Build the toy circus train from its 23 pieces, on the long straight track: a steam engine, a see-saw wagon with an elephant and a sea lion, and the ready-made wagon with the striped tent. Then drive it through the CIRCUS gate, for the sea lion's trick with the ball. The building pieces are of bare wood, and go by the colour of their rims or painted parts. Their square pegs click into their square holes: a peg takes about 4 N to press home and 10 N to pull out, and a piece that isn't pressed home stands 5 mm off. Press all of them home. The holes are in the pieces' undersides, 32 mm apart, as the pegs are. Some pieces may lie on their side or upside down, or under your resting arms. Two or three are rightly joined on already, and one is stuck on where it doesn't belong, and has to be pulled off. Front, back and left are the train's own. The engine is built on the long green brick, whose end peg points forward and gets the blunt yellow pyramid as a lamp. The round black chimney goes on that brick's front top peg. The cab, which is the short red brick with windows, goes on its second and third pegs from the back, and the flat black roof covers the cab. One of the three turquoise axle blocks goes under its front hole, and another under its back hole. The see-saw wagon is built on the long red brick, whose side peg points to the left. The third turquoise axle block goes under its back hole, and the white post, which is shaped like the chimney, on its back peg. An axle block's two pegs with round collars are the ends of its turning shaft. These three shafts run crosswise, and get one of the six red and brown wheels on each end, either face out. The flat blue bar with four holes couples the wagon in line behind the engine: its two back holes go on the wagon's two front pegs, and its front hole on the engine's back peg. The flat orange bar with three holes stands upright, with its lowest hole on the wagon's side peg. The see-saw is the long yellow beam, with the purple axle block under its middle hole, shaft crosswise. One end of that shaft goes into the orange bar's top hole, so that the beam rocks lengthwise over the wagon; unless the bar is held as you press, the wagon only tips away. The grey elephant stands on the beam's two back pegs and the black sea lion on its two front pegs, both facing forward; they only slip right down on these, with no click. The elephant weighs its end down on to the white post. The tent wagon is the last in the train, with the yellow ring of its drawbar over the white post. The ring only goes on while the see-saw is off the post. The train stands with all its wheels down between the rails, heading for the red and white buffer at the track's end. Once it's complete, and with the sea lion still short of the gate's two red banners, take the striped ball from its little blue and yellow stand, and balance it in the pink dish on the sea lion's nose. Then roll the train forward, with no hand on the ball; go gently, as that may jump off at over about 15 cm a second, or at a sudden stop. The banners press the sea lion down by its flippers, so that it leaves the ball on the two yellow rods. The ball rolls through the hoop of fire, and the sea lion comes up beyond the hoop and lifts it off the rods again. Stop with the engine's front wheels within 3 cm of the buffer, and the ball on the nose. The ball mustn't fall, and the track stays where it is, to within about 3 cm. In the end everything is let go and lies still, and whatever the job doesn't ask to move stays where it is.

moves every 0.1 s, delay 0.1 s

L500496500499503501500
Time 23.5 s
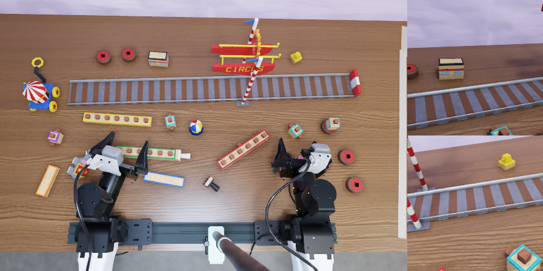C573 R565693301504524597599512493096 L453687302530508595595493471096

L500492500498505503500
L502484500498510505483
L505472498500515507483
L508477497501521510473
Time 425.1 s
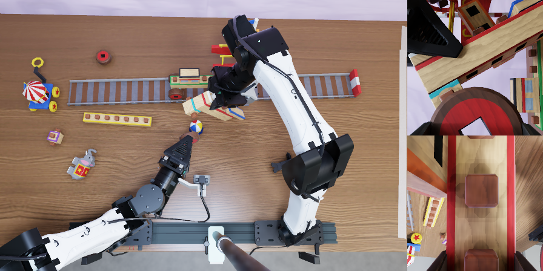C573 R505680323453587487527500404031 L492683300548504588497600497051

L500495506499502502490
L500493506
L501491505
L502491504
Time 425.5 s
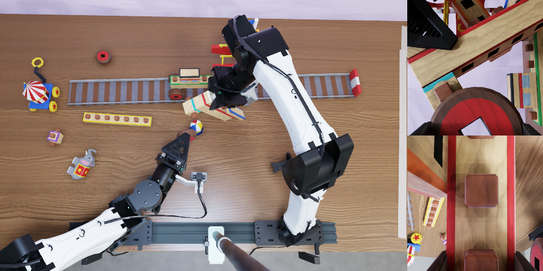C573 R505680323453587487527500404031 L490684301547506588495600495051

L504491502
L504491502
L503491503
L503490503
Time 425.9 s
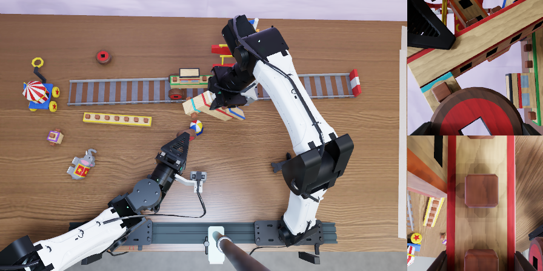C573 R505680323453587487527500404031 L490684302548507587495600495051

L502491502
L501495501
hold
hold
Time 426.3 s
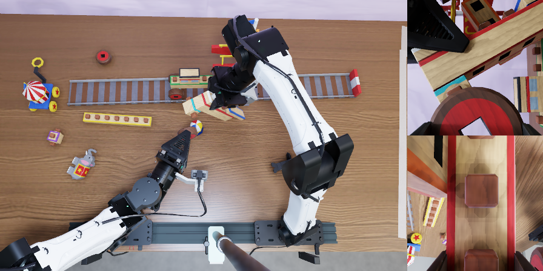C573 R505680323453587487527500404031 L491681302549505587496600496051

hold
hold
hold
L509497504
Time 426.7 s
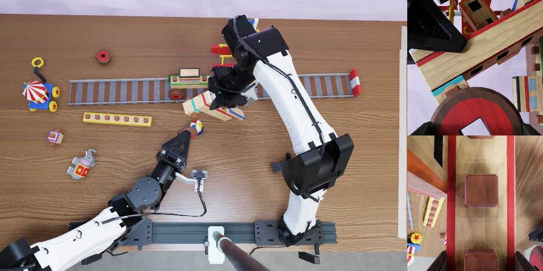C573 R505680323453587487527500404031 L491682302549506587495600496051

L517495508
L517494508
L515491507
L512489506503500497490
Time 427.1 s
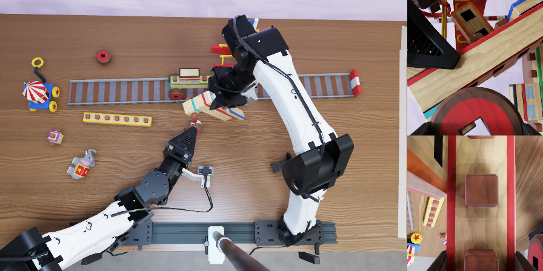C573 R505680323453587487527500404031 L495682305549509587492600494051

L512489507503499497490
L510491506502499497490
L504491505502499497490
L499491505502499497490
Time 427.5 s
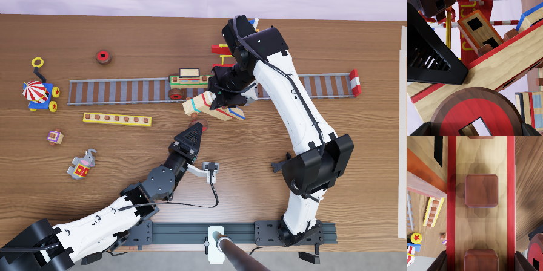C573 R505680323453587487527500404031 L498681307549508587493600495051

L496493505
L495493505
L495492505
L498492503
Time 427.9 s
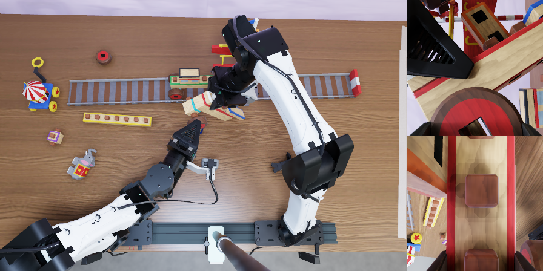C573 R505680323453587487527500404031 L497680309548507587494600495051

L500494501
L501497499
L501497499
L500497499
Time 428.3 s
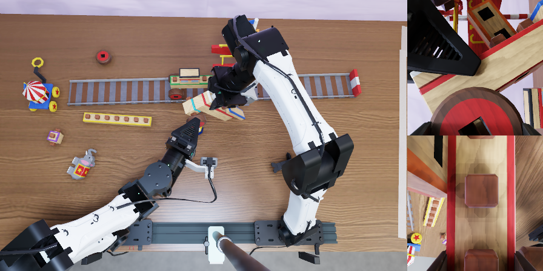C573 R505680323453587487527500404031 L497679310548506587495600496051

L500497500
L500497500
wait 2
L499498500
L498497501
L497498502
L498499502
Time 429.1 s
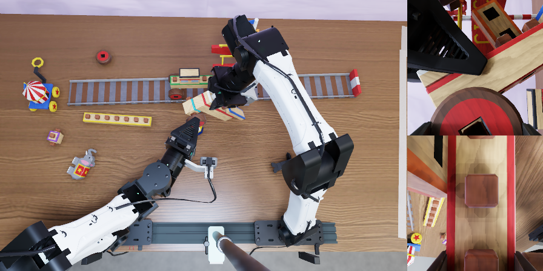C573 R505680323453587487527500404031 L496678310549505587496600497051

L498501502
L498501503
L498501503
L499501502
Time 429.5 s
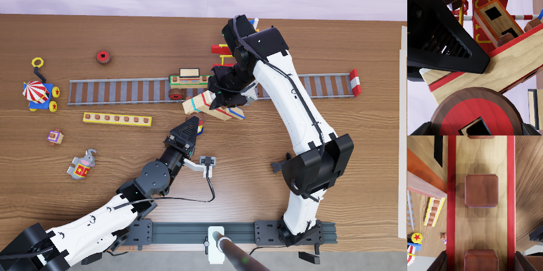C573 R504680323453587487527500404031 L496677310550505587496600496051

L499501502
L499501502
L499501502
L499501502
hold
L502501498
L504501495
L507502492
L508502490
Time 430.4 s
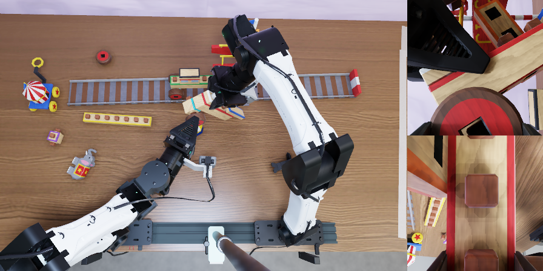C573 R505680323453587487527500404031 L496677310549505587496600496051

L500506488
R499500503 L491509488
R499500503 L485511488
R499500503 L485513487500500501490
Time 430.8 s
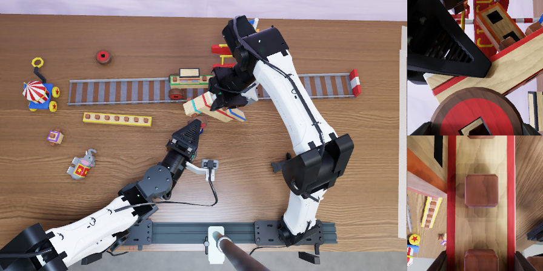C573 R505680322453587486527498404031 L497677307549504587496600497051

R499500503 L488514489
R499500503 L490514490
R499500503 L491513490
R499500502 L491512491500500501490
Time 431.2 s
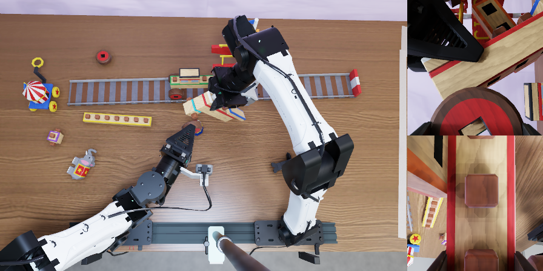C573 R505680323453587486527499404031 L493678305549504587496600498051

L491514491
L492515492
L493510493
L495507495
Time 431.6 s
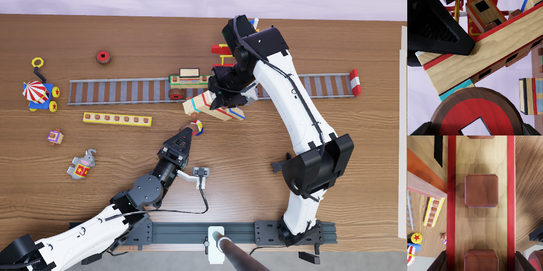C573 R505680323453587487527500404031 L492680304549504587496600498051

L496507495
L497508496
L497508496
L497508496
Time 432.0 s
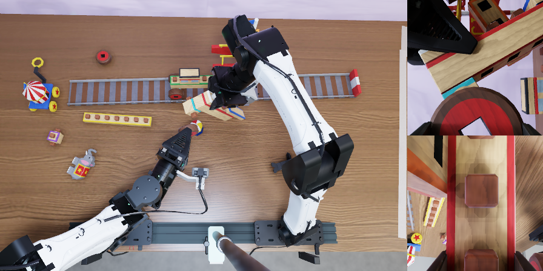C573 R505680323453587487527500404031 L491680303549504587496600498051

L497506496
L498502497
L499499499
L500500499
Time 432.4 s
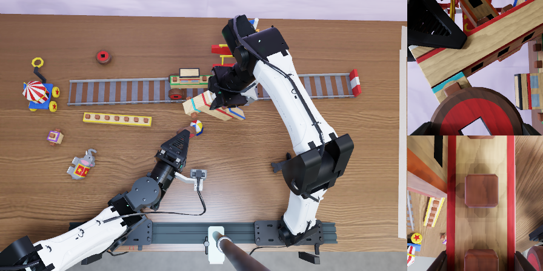C573 R505680323453587487527500404031 L490682303548504587495600498051

hold
hold
hold
hold
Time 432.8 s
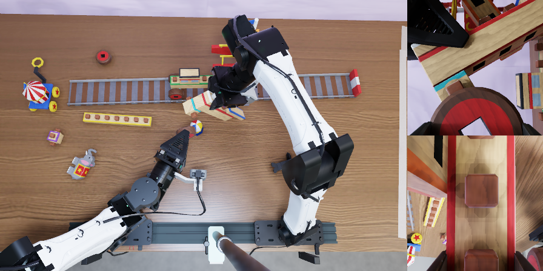C573 R505680323453587487527500404031 L490682303548504588496600498051

hold
L505505496
L508510493
L507509494
L504507497
L503502499502498498490
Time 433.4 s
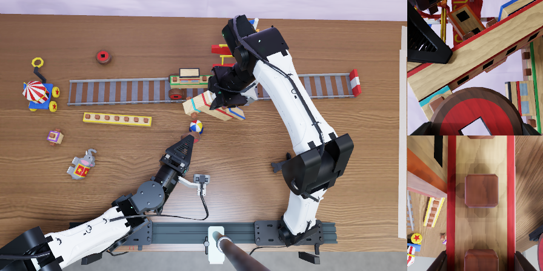C573 R505680323453587487527500404031 L493685300550506586493600497051

L505504499
L504504499
L502500500502498497490
L502499501502499497490
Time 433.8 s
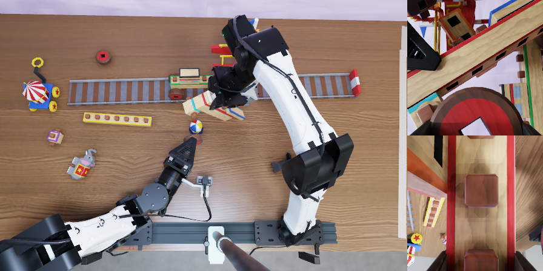C573 R505680323453587487527500404031 L494688299549507587492600497051

L502501502501499497490
L503503503
L502501502
L501498501
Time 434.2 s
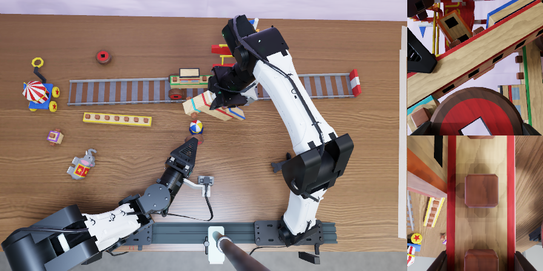C573 R505680323453587487527500404031 L495690300549506587493600497051

L500495501
L500497501
hold
hold
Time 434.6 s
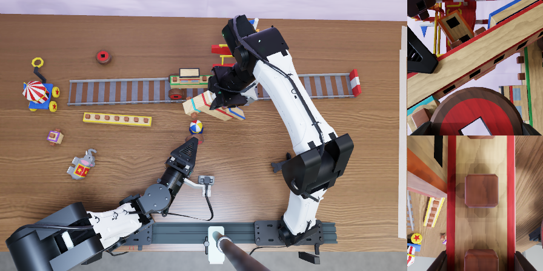C573 R505680323453587487527500404031 L495689300549505587494600498051

hold
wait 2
L499495499
L498490498
L496487498
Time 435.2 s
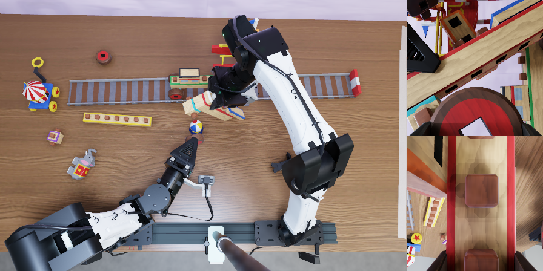C573 R505680323453587487527500404031 L495688300549503587495600499051

L495488499
L495495502498500504490
L496497504497500505490
L496500507497500505490
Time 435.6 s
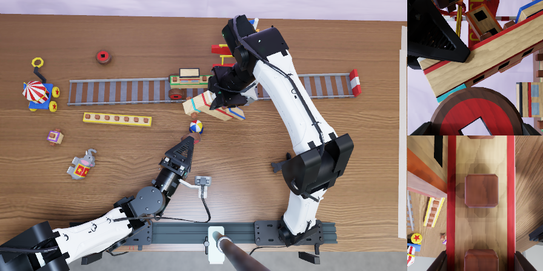C573 R505680323453587487527500404031 L493682299548500588499600500051

L497500508497501504490
L499501507498502504490
L501500506498502503490
L502497505499503502490
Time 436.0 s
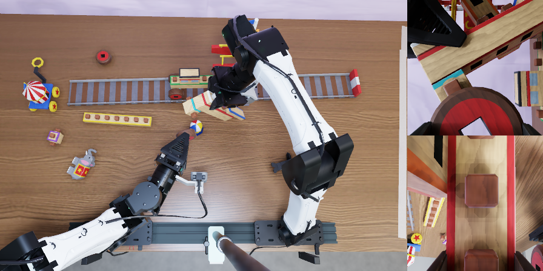C573 R505680323453587487527500404031 L490683301546503588496600498051

L502495504
L503494503
L505495501
L505496501
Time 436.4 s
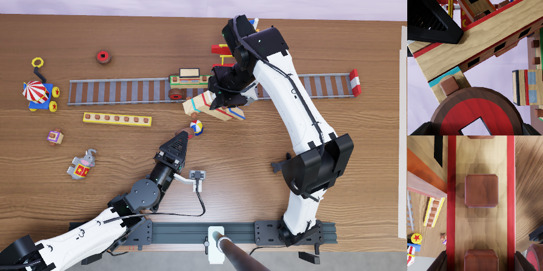C573 R505680323453587487527500404031 L489683302547504588495600498051

L504495501
L504495502
L503496501
L501497501
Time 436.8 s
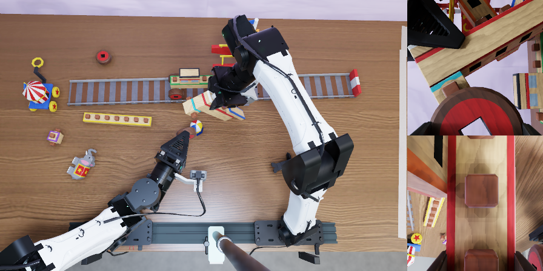C573 R505680323453587487527500404031 L490682302548504587495600498051

hold
hold
hold
hold
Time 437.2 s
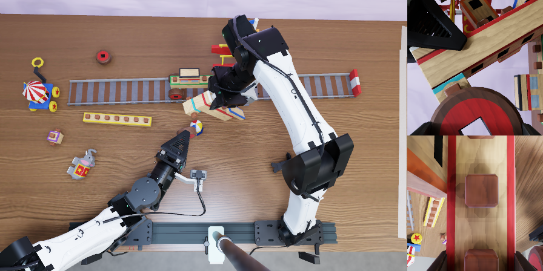C573 R505680323453587487527500404031 L490682302549505587495600497051

L510497504
L518495508
L518494508
L516493507
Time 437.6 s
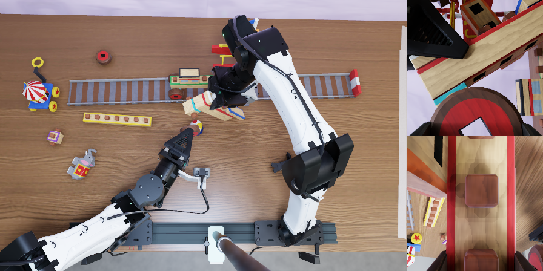C573 R505680323453587487527500404031 L494682304549506587493600497051

L511491506502499497490
L512491508502498497490
L510493506502499498490
L504494505
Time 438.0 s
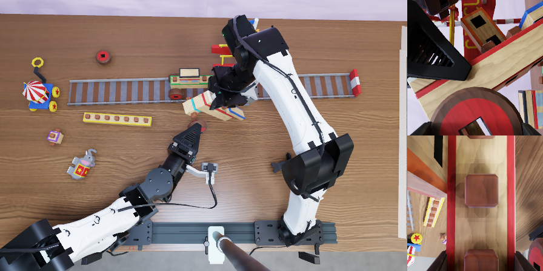C573 R505680323453587487527500404031 L498681307549506587493600497051

L498494505
L496495505
L495495506
L496494505
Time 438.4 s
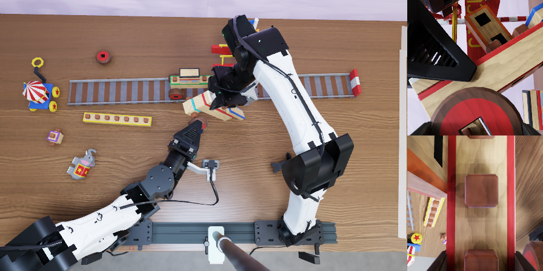C573 R505680323453587487527500404031 L497680309548506587493600497051

L498495503
L500496501
hold
hold
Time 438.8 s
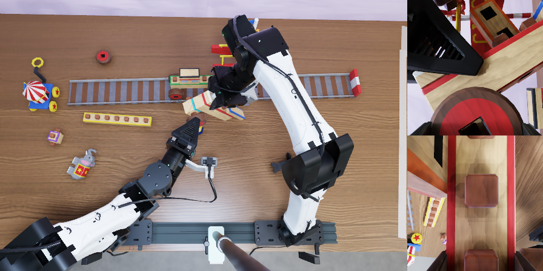C573 R505680323453587487527500404031 L497679310548505587494600498051

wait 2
L499498500
L498498500
L497497501
L497499502
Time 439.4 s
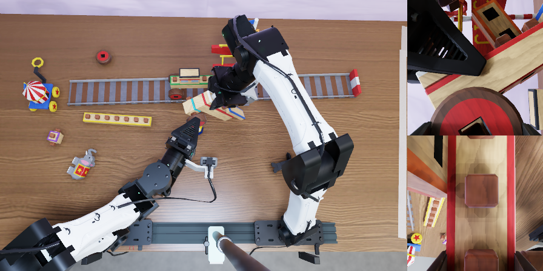C573 R505680323453587487527500404031 L497678310549504587495600498051

L498501502
L498501503
L498500502
L499500502
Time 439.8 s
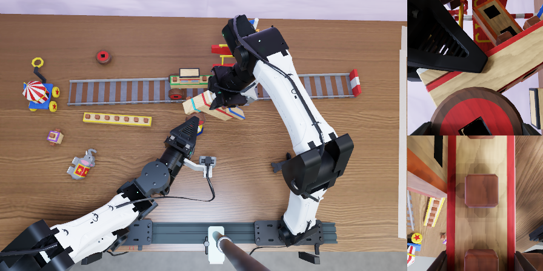C573 R505680323453587487527500404031 L496678310549504587495600498051

hold
hold
L498500503
L498500506
R501500498 L496500507500498500490
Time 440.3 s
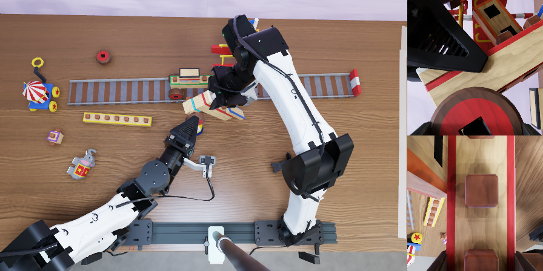C573 R504680323453587487527500404031 L496678311550504587495600498051

R501501496499500499490 L496500508
R502501492498499498490 L495500508500496500490
R503501489496499498490 L493500508500495500490
R503501487495498498490 L493499507500495500490
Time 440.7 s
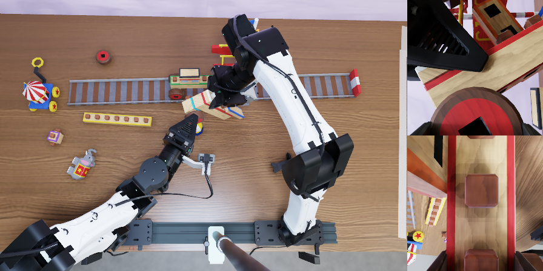C573 R504680324452587488527501404031 L495678312550504587495600498051

R503501487495498498490 L493499507500495500490
R503501487495499498490 L493499507500495500490
R503501487495499498490 L493499506500495499490
R503501487495498498490 L493499506500495499490
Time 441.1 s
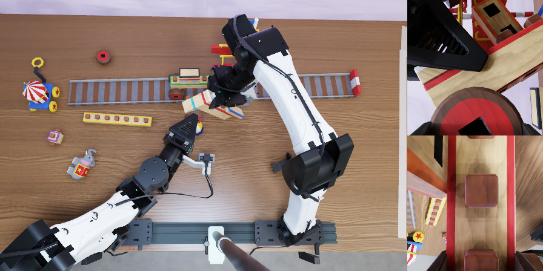C573 R504680324452587488527501404031 L495678312550505587495600498051

R503501487495498498490 L494499506500495499490
R503501487495499498490 L494499506500495499490
R503501488496499498490 L494499506500495499490
R502501489496499498490 L494499505500496499490
R502501490497498499490 L494499504501496499490
R502501490497498499490 L495499504501496499490
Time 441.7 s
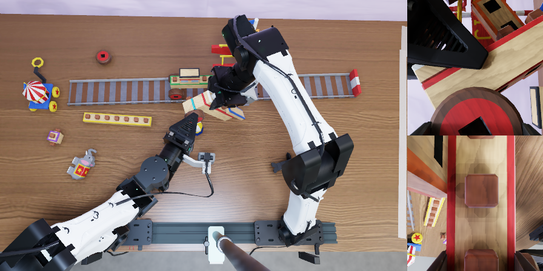C573 R504680323453587487527500404031 L495678312549505587494600497051

R502501490497498499490 L495499503501496499490
R501500490497498499490 L494498503500496499490
R501500490496498499490 L494498503500497499490
R501500489496498499490 L494498503500497499490
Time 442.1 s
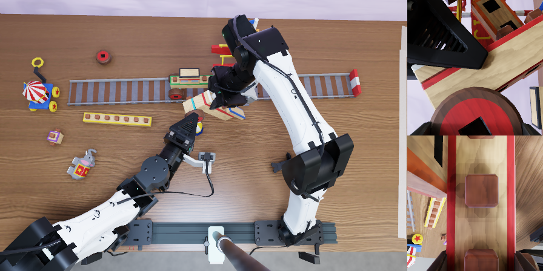C573 R505680323453587487527500404031 L496678313549505587494600498051

R501500490496498499490 L494498503500497499490
R501500490496498499490 L494498503500497499490
R502500490496498499490 L494498502500497499490
R501500490496499499490 L494498502500497499490
R501500493498499499490 L496499501500498499490
R501500496499499500490 L498499500500499499490
R501500497 L498499500
R500500499500500500490 L500499499500500499490
R500500501 L501499498
L501499498500501499518
L501499498500501499518
L501499498500501499517
R497499513505502502490 L509501493500506500500
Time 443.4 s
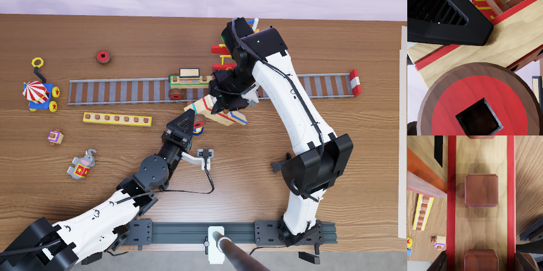C573 R506680319456588481529494405031 L493677315543504590495600498067

R496499522509504504490 L514503489499509500500
R495499522509504504490 L514503489499509500500
R495499520508503504490 L512503491499508501500
R496497517507503503490 L510503492499507501500
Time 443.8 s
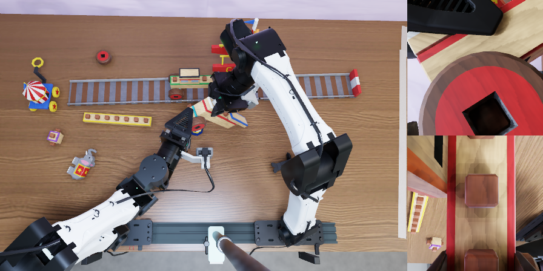C573 R505681319456588481529494405031 L493677315543504590496600498068

R497497514506502503490 L507504494499505501500
R498497510505502502490 L504505496499503501500
R498497507503501501490 L502505497
R499498503 L500505499
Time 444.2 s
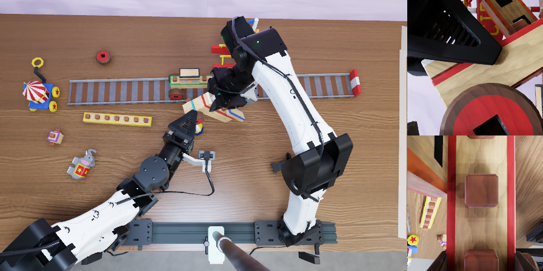C573 R504681322453587486528499404031 L495677313548503588496600498068

R500498500 L498505500
R500498500 L498505500
L498504500
R500498500 L498502500
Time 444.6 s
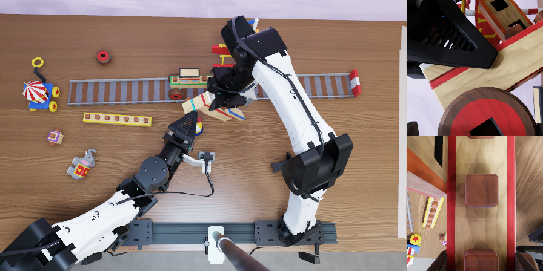C573 R504681323453587487527500404031 L495677313548504587496600498068

L499502501
hold
hold
hold
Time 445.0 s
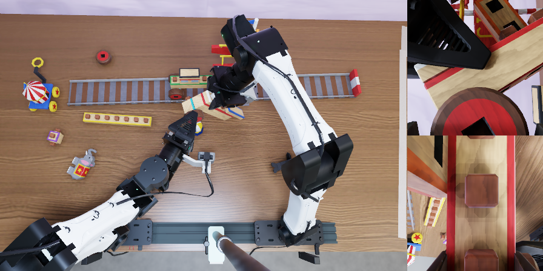C573 R504680323453587487527500404031 L495677313548504587496600498068

hold
hold
hold
hold
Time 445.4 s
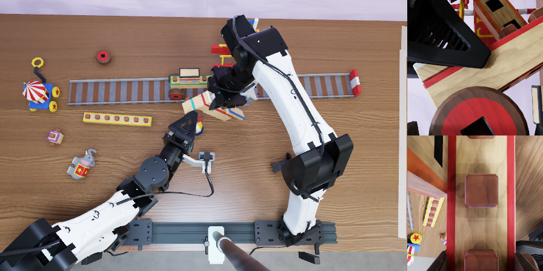C573 R504680323453587487527500404031 L495678313548504587496600498068

hold
hold
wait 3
L500499490
L501499480
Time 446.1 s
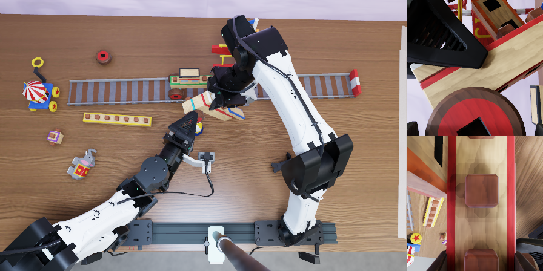C573 R504680323453587487527500404031 L495678313548505587495600497068

L500498467498498498500
L498496461496494495500
L494498471496492496500
R502497496502499502490 L476510488492487495500
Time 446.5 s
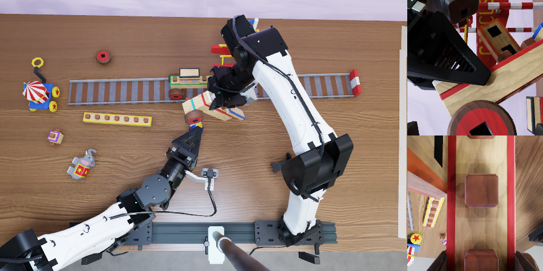C573 R504680323453587487527500404031 L499676301552503585499600497068

R504494492504498504490 L458520503489482494500
R504493490504498505490 L459519505490484494500
R506485486508497508490 L459517511489484492507
R506477485512495511490 L460517517489485491507
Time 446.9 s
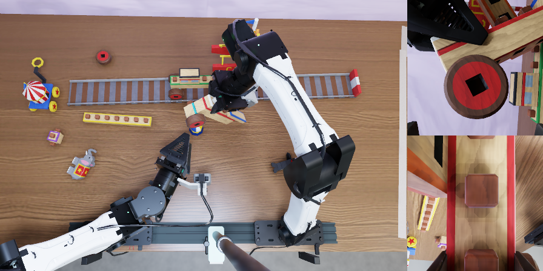C573 R505682321453587486528499404031 L490679299542506591507599490069

R506477485512495512490 L465517517489487492500
R505475484515494514490 L467519517489488491505
R505476482516493516490 L470519518488489489505
R504480485515493514490 L476516515490492490500
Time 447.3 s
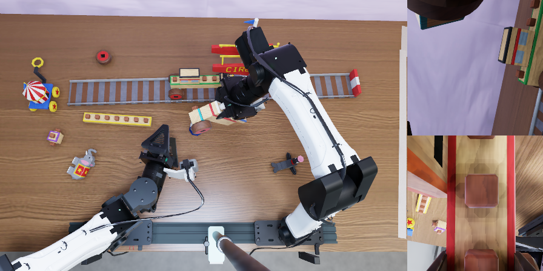C573 R509677315447584492531510405031 L477683305526512596518597483077

R503477485517492515490 L477516516489492489500
R502477485520491516490 L478518519489491488500
R501483487517492514490 L483514516491493490500
R502481485519492514490 L483512519490492488500
